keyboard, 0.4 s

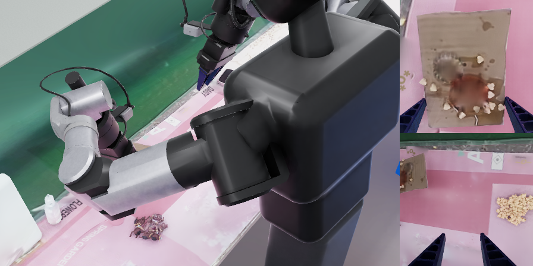R 9 944 1117, -42 91 -3, 53 26 81, 39. L -191 1101 971, 26 94 22, 90 -16 -41, 89. Camera 1162, 0 71 71, 100 0 0

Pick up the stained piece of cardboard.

R> a17 r6 s16 k11 e3 j4 x1 L> d35 r31 w11 q21 l13 x4
